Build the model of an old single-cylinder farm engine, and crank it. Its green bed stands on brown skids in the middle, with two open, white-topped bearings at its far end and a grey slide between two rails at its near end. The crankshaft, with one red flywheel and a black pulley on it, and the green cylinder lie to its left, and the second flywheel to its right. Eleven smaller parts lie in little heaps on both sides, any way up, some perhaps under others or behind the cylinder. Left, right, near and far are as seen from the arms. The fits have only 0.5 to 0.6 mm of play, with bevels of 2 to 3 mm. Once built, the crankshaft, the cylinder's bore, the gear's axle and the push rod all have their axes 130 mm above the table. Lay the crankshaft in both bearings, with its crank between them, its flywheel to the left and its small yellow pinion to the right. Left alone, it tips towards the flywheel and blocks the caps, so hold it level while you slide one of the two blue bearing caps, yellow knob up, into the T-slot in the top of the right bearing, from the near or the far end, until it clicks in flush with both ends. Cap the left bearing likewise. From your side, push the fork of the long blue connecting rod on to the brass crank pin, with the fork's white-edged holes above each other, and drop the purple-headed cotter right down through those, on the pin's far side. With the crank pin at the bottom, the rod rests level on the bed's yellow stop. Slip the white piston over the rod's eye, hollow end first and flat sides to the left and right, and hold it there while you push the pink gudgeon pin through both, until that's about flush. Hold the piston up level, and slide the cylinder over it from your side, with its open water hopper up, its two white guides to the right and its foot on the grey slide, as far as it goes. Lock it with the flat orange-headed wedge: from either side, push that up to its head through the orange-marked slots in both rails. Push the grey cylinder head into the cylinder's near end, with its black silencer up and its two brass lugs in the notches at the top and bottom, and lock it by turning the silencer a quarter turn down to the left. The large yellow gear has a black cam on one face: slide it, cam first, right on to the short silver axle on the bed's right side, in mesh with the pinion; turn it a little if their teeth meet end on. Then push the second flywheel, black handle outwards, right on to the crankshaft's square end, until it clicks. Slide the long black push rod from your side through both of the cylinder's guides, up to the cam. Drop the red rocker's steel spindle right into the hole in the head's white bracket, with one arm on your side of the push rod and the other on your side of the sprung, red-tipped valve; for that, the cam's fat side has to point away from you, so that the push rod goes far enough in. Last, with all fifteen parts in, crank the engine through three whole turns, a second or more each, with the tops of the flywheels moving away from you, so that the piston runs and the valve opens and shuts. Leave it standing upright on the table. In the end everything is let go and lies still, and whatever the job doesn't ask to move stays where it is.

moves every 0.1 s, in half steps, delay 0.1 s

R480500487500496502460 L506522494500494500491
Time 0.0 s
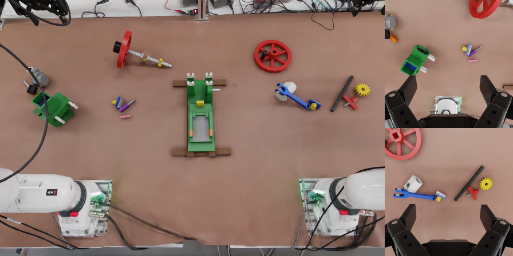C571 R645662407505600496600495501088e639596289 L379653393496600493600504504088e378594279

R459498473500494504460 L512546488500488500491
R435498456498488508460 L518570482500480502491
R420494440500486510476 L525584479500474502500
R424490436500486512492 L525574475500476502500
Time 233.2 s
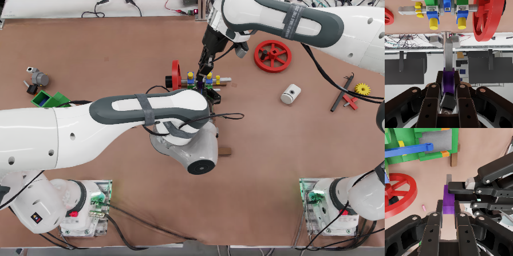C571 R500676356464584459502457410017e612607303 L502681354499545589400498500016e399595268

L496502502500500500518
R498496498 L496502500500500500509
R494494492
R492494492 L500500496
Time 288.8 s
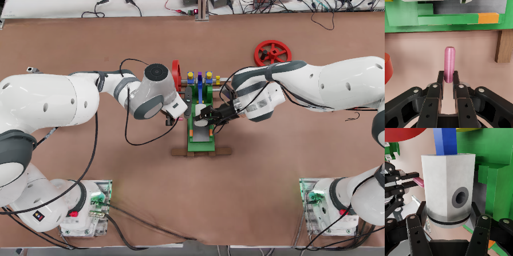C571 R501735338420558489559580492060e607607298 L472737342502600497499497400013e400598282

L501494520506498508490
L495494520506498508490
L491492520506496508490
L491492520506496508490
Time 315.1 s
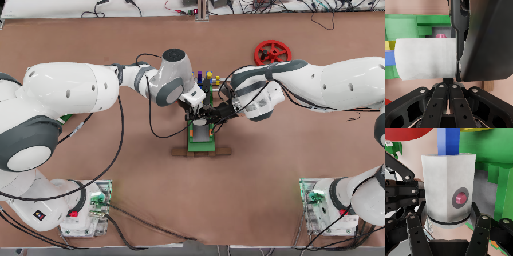C571 R499732338419558489559581493060e608606297 L493734342512597481499481402000e407604291

R504504498 L456490495
R506506498 L460492497
R506506498 L466492499
R506506498 L468494501
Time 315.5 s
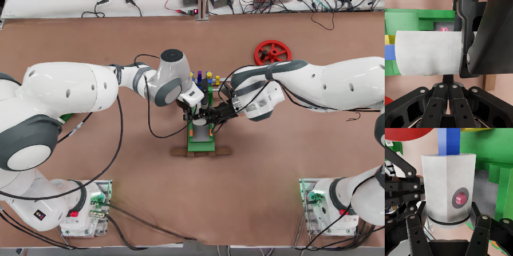C571 R499732338419558489559581493060e608606297 L491735343512597481500481402000e407604291

R506506498 L470498503
R506506498 L470502505
R506506498 L472504505
R506506498 L474508507
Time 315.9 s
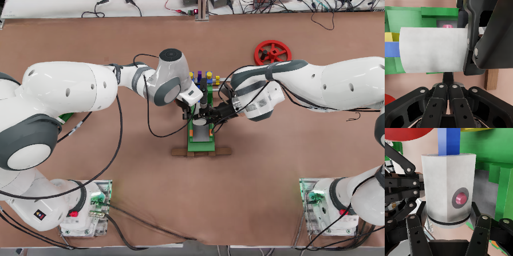C571 R499732338419558489559581493060e608606297 L490735344512598481500481402000e407604291

R506506498 L476508503
R506506498 L478506501
R506506498 L480504499
R506506498 L480502499
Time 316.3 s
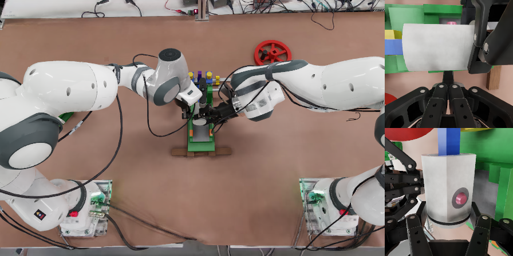C571 R499732338419558489559581493060e608606297 L490736345512598481500481402000e407604292

R506506498 L480500499
R506506498 L480500499
R506506498 L480500499
R506506498 L484498498
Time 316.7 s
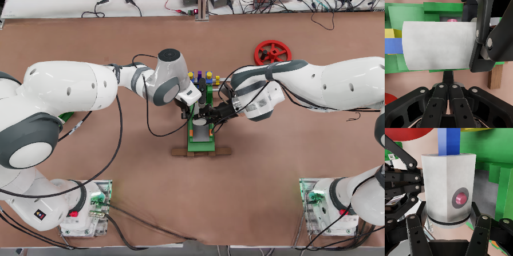C571 R499732338419558489559581493060e608606297 L488737345512598482498482402000e407604292

R506506498 L488494496
R506506498 L494490494
R506506498 L498488494
R506506498 L498486494
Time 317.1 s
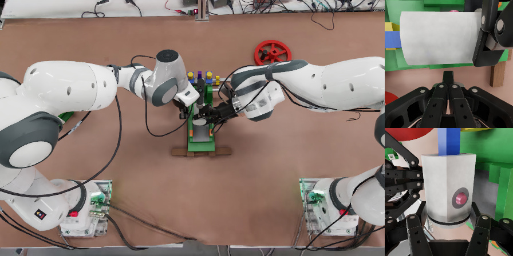C571 R499732338419558489559581493060e608606297 L487738346512598482498482402000e406604292

R506506498 L498486494
R506506498 L498488494
R506506498 L498488494
R506506498 L498488494
R506506498 L498488494
R506506498 L498488494
R506506498 L498488494
R506506498 L498492494
R506506498 L500494494
R506506498 L500498494
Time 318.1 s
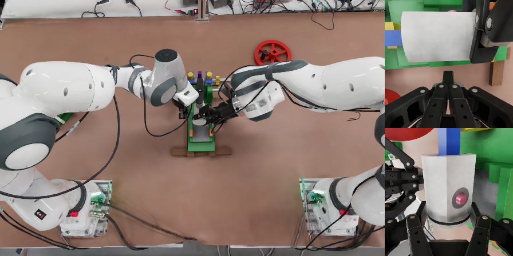C571 R499732338419558489559581493060e608606297 L487736345512598483498483402000e406603291

R506506498 L502502496
R506506498 L504502496
R506506498 L502504500
R506506498 L498506502
R506506498 L494506502
R506506498 L492504504
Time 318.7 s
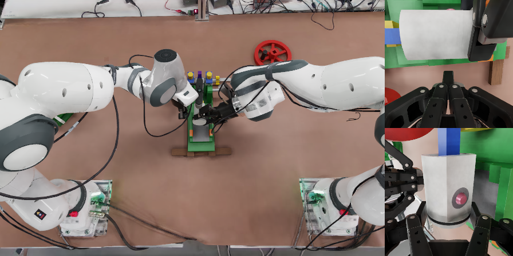C571 R499732338419558489559581493060e608606297 L486736345512598483498483402000e405603290

R506506498 L494498502
R506506498 L496490498
R506506498 L498484496
R506506498 L500480492
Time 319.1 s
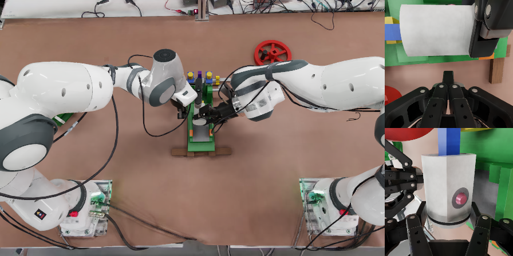C571 R499732338419558489559581493060e608606297 L486736345512598483498483401000e405602290

R506506498 L500486492
R506506498 L500490492
R506506498 L500496492
R506506498 L502500492
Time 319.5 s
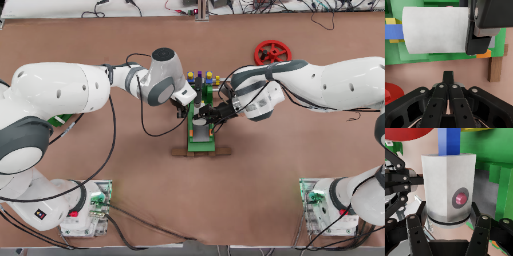C571 R499732338419558489559581493060e608606297 L485734345512598484498484401000e404602289

R506506498 L502502494
R506506498 L502502494
R506506498 L504500494
R506508498 L504500494
R506508498 L504500494
R506508498 L504500494
R506508498 L504500494
R506508498 L504500496
R506508498 L506500498
R506508498 L506500498
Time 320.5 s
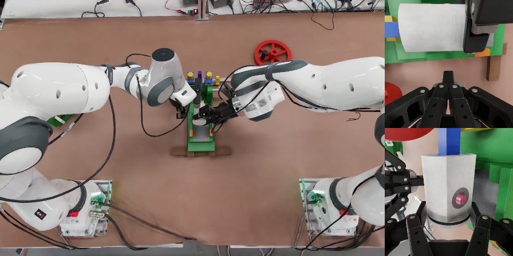C571 R499732338419558489559581493060e608606297 L485734344511598483498483402000e404601289

R506508498 L506498500
R506508498 L508498500
R506508498 L508498500
R506508498 L508498500
R506508498 L508498500
R506508498 L508498500
R506508498 L506498500
R504502498 L496498502
R500498498 L486498502
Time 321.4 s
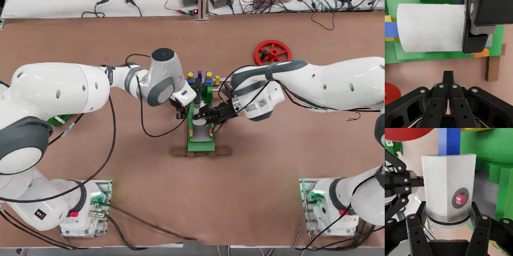C571 R499732338419558489558581492060e608606297 L485734344512598482498482402000e404601289

R506502498 L492502502
R512506500 L496504504
R518510500 L502508504
R522514501 L508512504
R522514501 L508512504
R522514501 L508512504
R522514501 L508512504
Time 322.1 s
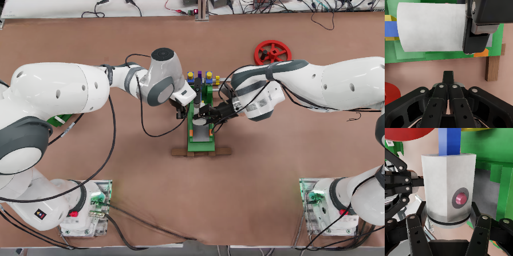C571 R499732338419557489558581492060e608606297 L485734344512598482498482402000e404601289

R518518500 L504516504
R514524500 L500522504
R512526500 L500522504
R512528500 L500524506
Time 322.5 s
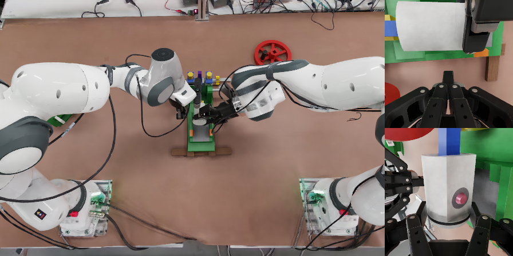C571 R499732338419557489558581492060e608606297 L485735344512598482498482402000e404602289

R512532500 L500524506
R512532500 L502520506
R512530500 L502518506
R512530500 L502514506
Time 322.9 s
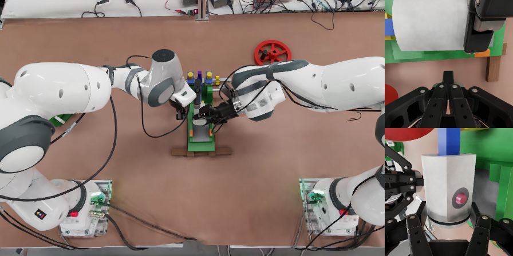C571 R499732338419557489558581492060e608606297 L484736344511598481498481402000e404602289

R512530500 L502514506
R512530500 L502512506
R512530500 L502512506
R512530502 L502512506
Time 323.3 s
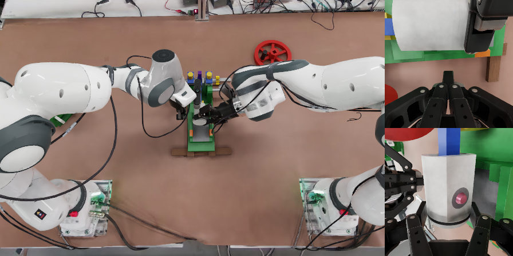C571 R500732337419557489558581492060e608606297 L484736344511598481498481402000e405602290

R510528502 L502512506
R508520502 L502512506
R506514504 L500512506
R504512504 L500510504
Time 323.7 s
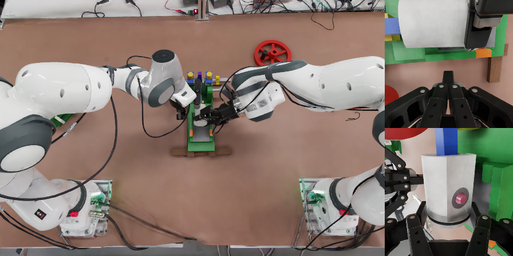C571 R500734337419557488558581493060e608607298 L485737344512598482498482402000e405602290

R504510504 L500506502
R504510504
R504510504
R504510504
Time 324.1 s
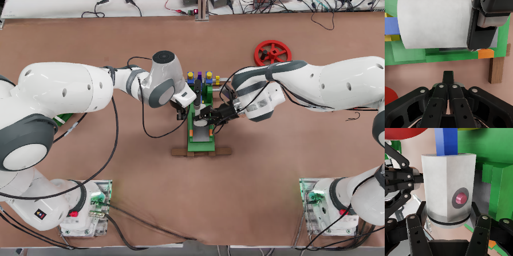C571 R500735337419558488558581493060e607607298 L485738344512598482498482402000e405603290

R504510504
R504510504
R504510504
R504510504
R504508504
R504506504
R504504504
R502502504
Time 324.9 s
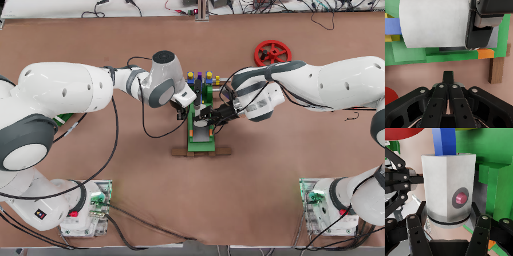C571 R501736337419558488559581492060e607607299 L485738344512598482498482402000e405603290

hold
hold
hold
hold
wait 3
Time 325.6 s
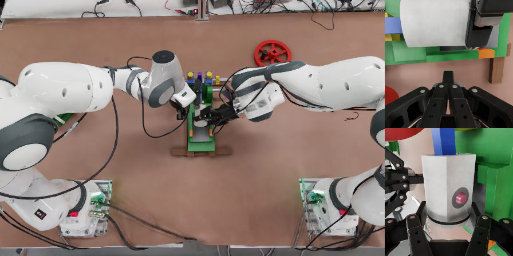C571 R501736337419558489559580493060e607607299 L485738345512598482498482402000e405603290

hold
R502498504 L498500502
R500498506
R500498506
R500498506
R500498504
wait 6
L506500498
R500498500 L512500498
L518500498
R498498500 L524500499
R496498500 L528500499
R494498500 L532502499
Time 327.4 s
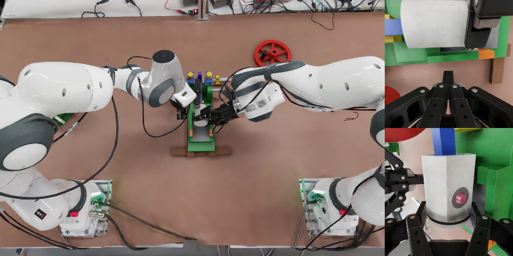C571 R501736338420558489559580492060e607607299 L486737345513598482497483402000e405603291

R494498500 L532504499
R492498500 L532506497
R494498500 L524508497
R494498500 L518508496
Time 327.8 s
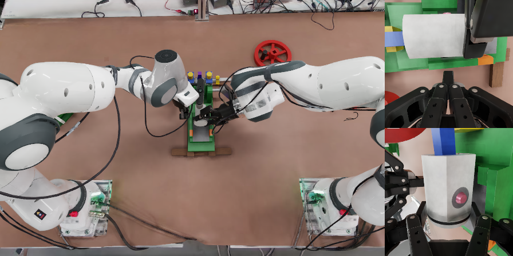C571 R501736338420559489559580492060e607607298 L489737345513598483496483402000e406603291

R494494498 L514502498
R494490498 L512496498
R494486498 L510492498
R494480498 L508488496
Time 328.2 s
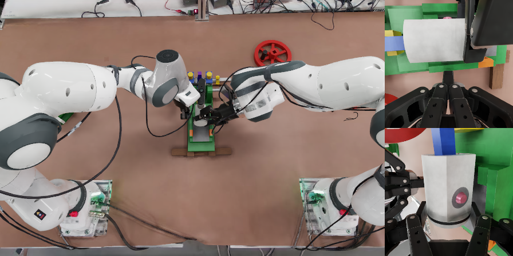C571 R500736338420559489560580492060e607607298 L489737345513598482496483402000e407604291

R494482498 L508490496
R496482498 L506492494
R496484496 L504494494
R496484496 L504496494
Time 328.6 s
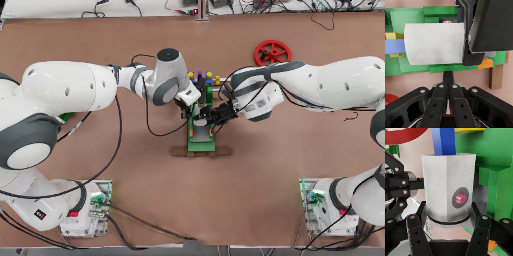C571 R500735338420559490559580491060e607607298 L490736345514597482496483402000e407604291

R496484496 L504496494
R496484496 L504496494
R496484496 L504496494
R496484496 L504496494
R498484494 L504496496
R498486494
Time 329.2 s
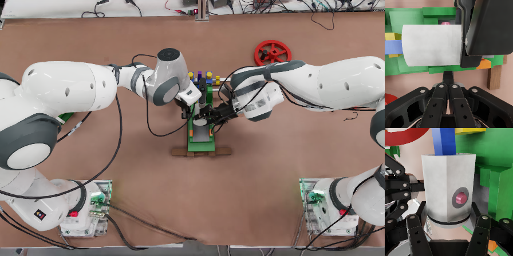C571 R500735339420559490559580491060e607607298 L490735345513597482498482402000e407604291

R498488492
R498488492 L496502502
R498488492 L494504504
R498488492 L494504504
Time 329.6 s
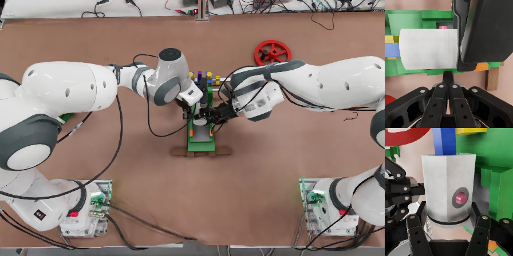C571 R500735339420559490560580491060e607607298 L491735344513597481498481402000e407604291

R498488492 L494504504
R498488492 L494504504
R500490492 L494504504
R500492492 L496502504
R502494492 L496502502
R502496492 L496502502
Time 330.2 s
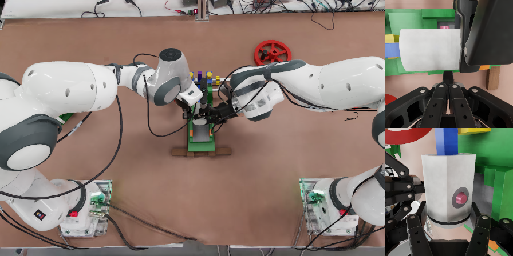C571 R500734338420559490560580492060e607607298 L491735344512598482498482402000e407604291

R502496492 L498502502
R502496492 L498502502
R502496492 L498502502
R502496492 L498502502
R502496492 L498502502
R502498492
R502498494
R502500494
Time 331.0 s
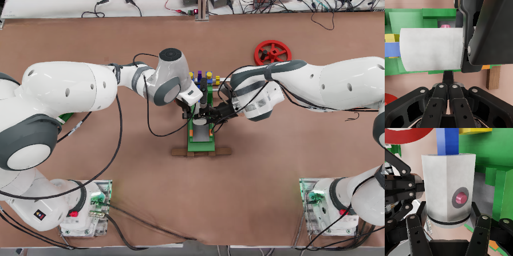C571 R500733338420559490559580492060e607606297 L490735345512598482498482402000e407604291

R502502494
R502504494 L502500502
R502504494 L506496504
R502504494 L512496504
R502504494 L518496504
R502504494 L522496503
R500504494 L526498503
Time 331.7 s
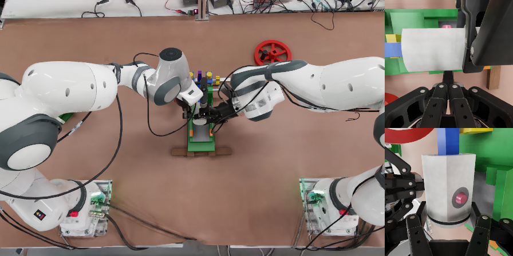C571 R500733338420559490559580492060e608606297 L491735345512598482498482402000e407604291

R500502496 L522500503
R500502496 L516500502
R500502496 L512500502
R500502496 L508500504
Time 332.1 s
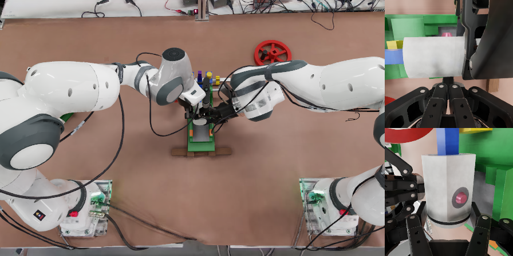C571 R500733338420559490559580492060e608606297 L493735345512598482498482402000e408604291

R500502496 L508498504
R500502496 L508498504
R500502496 L508498502
L508498502
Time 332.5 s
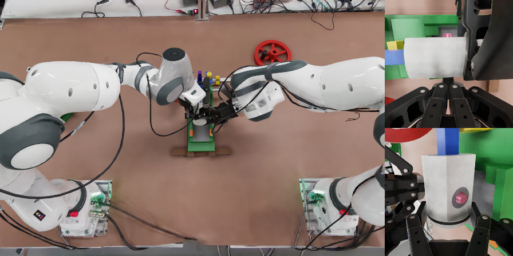C571 R500733338420558489559580492060e608606297 L493735345512598482498482402000e408604292

L508498502
L508498502
L508498502
L506500502
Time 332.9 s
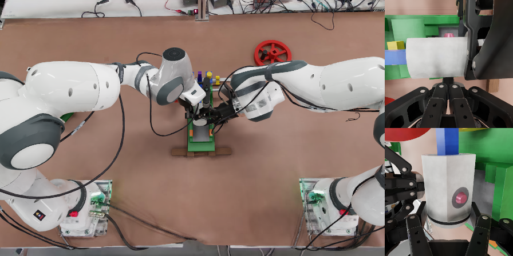C571 R500733338420558489559580492060e608606297 L493735345512598482498482402000e408605292

L504500502
L504500502
L504500502
L504500502
hold
hold
L504498502
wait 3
R498500500500500500514
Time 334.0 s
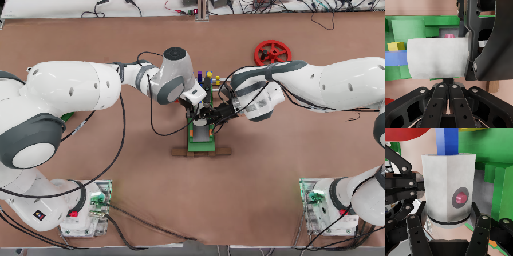C571 R500733338420558489559580492060e608606297 L493735345512598482498482402000e408605292

R500500500500500500509
R500500500500500500509
R500500502500500500505
R502500506
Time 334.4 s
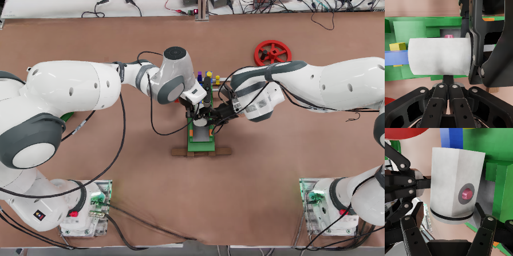C571 R500733337420558488559580492069e608606297 L494734346512598482498482402000e408605292

R500500506
R500500506
R500500506
R500500506
R500500506
R500500506
R502500506
R502498504
R502498504
R502498504
R502498504
R502498504
R502498504
R502498504
R502498504
R502498504
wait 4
L488500498
L478500499
L460500499
L444500499
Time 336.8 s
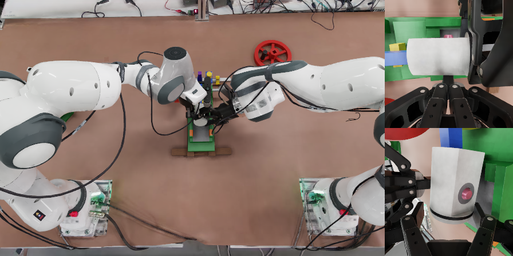C571 R500733337419558489559580492069e608606297 L494735346512598482498482402000e408605292

R508494500 L434478486496498500500
R518490500 L429454474494494502500
R526486499 L431422462492492502540
R534480499 L433398448490488502540
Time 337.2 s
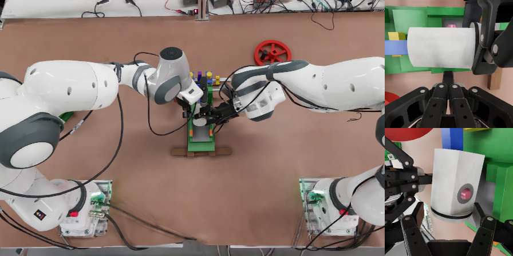C571 R501732338419558490559580492069e609605296 L489734345511598481501481402002e406603290

R534480493 L437394444488486502540
R536478491498496494500 L438392442488484504540
R538476491496496490500 L437396444486482504540
R540476491496496486500 L437400446486480504540
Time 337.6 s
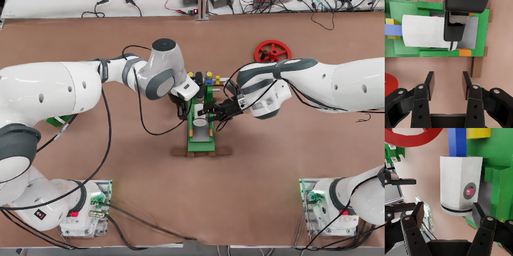C571 R505726340420560490560579493069e613602292 L484718339510597477509476403061e399598282

R534486491496496488500 L445424457488484502533
R530488497499496480500 L443424456488482504520
R524490505499494472500 L441422456484480504507
R518486512497494468500 L437412452482478506500
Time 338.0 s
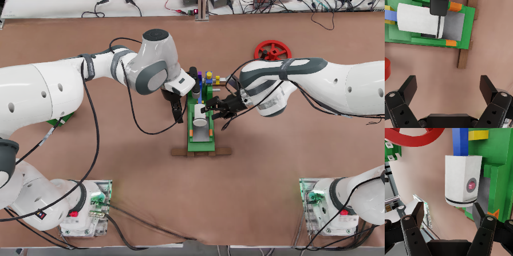C571 R508722341425565488566575493069e615600288 L481708335510596474516472405088e394595276

R508490510499496476500 L447428463486482502500
R500492514499498476500 L445422467486480502500
R496498516499496472500 L441420466484478502500
R493500520499496466500 L435414464480476503500
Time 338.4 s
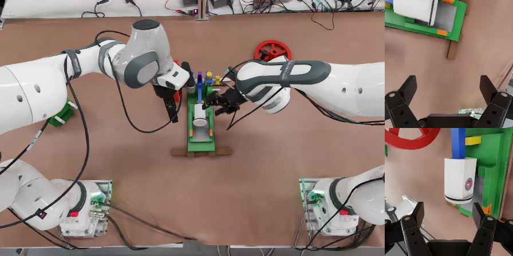C571 R510718343435575486576565494069e617598286 L475699332510595469526467409088e389593271

R483500524499496466500 L429408468478472503500
R479500525499494464500 L425406474478468505500
R479506523497494468500 L431414478480470503500
R475516525495494466500 L424422484478470503500
